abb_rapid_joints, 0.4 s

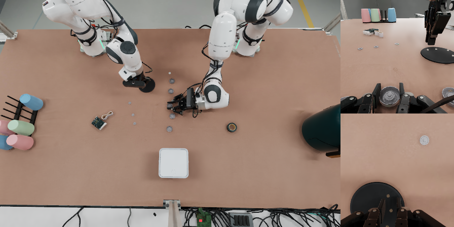R joints 30 14 17 -145 -11 159 60, 299 -181 38, 0 -1 -100, -5 -100 1, 23. L joints -60 50 25 -114 -125 106 153, 430 2 14, -4 -94 -34, -100 5 0, 35. Camera 855 22 1061, -33 -1 -94, -1 100 -1
T_ROB_R: MoveAbsJ [29.5,13.8,16.9,-145.0,-10.6,158.7,59.8], vmax, fine, tool0;
T_ROB_R: g_MoveTo 23.4;
T_ROB_L: MoveAbsJ [-60.4,50.4,24.9,-113.9,-125.2,105.7,152.6], vmax, fine, tool0;
T_ROB_L: g_MoveTo 35.2;

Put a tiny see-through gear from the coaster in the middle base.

T_ROB_R: MoveAbsJ [30.4,17.5,15.4,-143.7,-12.9,161.0,61.3], vmax, fine, tool0;
T_ROB_R: g_MoveTo 23.6;
T_ROB_L: g_MoveTo 0.2;
